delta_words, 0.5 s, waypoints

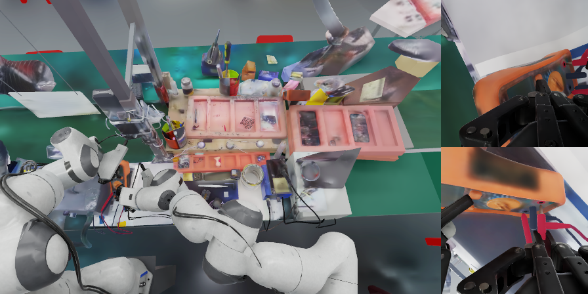R -454 1065 220, -76 63 15, 37 62 -70, 8. L -457 1029 308, 15 98 -10, -33 -4 -94, 0. Camera 1141, -1 92 39, 100 1 0

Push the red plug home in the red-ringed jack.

R down 2 away 2 tipaway 0 close 7 L right 2 down 18 near 2 cw 1
